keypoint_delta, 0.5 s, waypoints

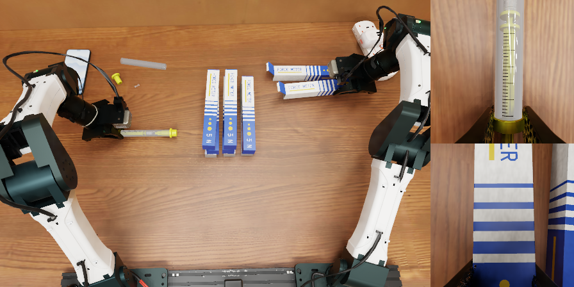R 332 753 435, -48 87 5, -11 -11 99, 32. L -276 774 308, 44 90 -6, 1 -7 -100, 21. Camera 801, -1 94 34, 100 1 0

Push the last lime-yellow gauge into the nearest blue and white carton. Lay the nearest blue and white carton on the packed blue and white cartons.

R481401443494498518502498510 L526378483487509555489499513
